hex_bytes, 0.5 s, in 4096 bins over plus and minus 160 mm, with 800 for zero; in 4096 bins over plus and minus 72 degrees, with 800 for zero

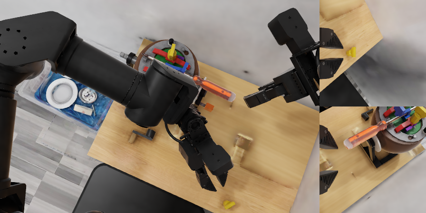R 232 647 175, -25 97 4, 84 19 51, 43. L 149 766 -30, 40 74 -55, -85 8 -52, 19. Camera 884, 0 97 23, 100 0 0

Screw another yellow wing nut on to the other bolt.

8008008008008008009879437C9A407BC82A7C7D21
